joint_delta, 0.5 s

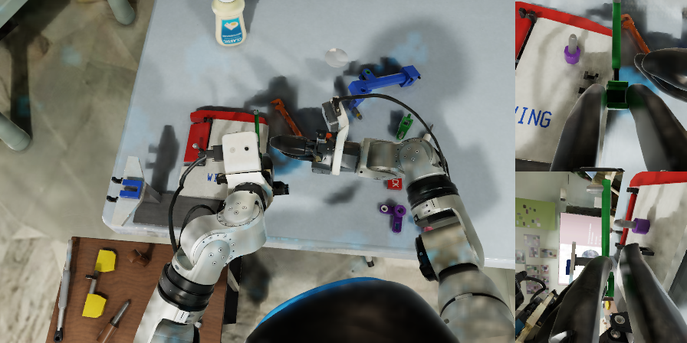R joints -45 -33 0 41 85 64 26, 353 -81 73, 52 84 -15, 5 -20 -98, 16. L joints -51 11 -29 -5 -74 49 57, 338 -44 73, 69 -36 -63, -29 -93 22, 14. Camera 111 33 661, 33 -11 -94, -32 -95 0

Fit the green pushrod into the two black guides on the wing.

R526471486477514520508499 L500500500501500500500486
